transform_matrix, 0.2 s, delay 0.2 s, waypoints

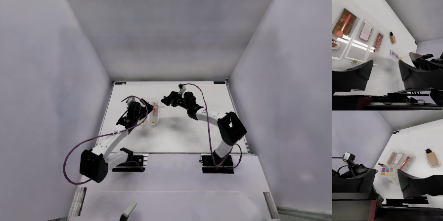R 369 43 221, 61 78 -14, 50 -52 -69, 70. L 310 174 190, 85 -16 -50, 24 -73 64, 82. Camera -196 25 966, 54 2 -84, 0 -100 -2
right matrix: 0.610 0.503 0.612 0.369 -0.348 -0.524 0.777 0.043 0.712 -0.687 -0.144 0.221; gripper: 0.070
left matrix: 0.469 0.240 0.850 0.310 0.668 -0.726 -0.164 0.174 0.577 0.645 -0.501 0.190; gripper: 0.082

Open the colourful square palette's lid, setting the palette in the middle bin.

right matrix: 0.326 0.908 0.263 0.359 0.137 -0.321 0.937 0.133 0.935 -0.270 -0.229 0.211; gripper: 0.030
left matrix: 0.793 0.129 0.595 0.260 0.194 -0.980 -0.047 0.274 0.577 0.153 -0.802 0.190
